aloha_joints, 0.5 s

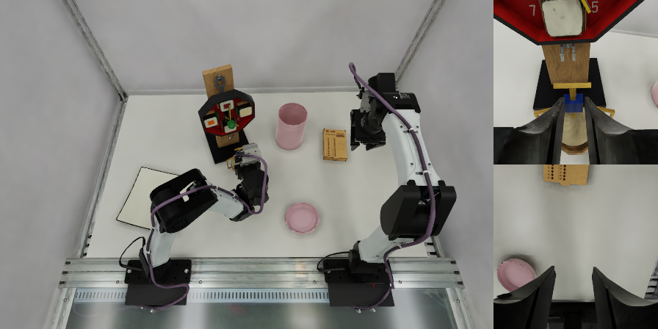R joints -3 93 92 -69 -1 -1, 330 -316 215, 35 -2 -94, -3 -100 1, 37. L joints -58 117 51 67 -76 1, 350 48 137, 95 30 -1, 30 -95 -1, 20. Camera -160 2 970, 49 3 -87, 0 -100 -3
[-1.017, 2.043, 0.895, 1.162, -1.323, 0.026, 0.23, -0.049, 1.625, 1.614, -1.212, -0.016, -0.017, 0.43]

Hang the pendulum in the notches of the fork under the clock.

[-0.964, 2.061, 0.908, 1.176, -1.322, 0.043, 0.10, -0.049, 1.625, 1.614, -1.212, -0.016, -0.017, 0.43]
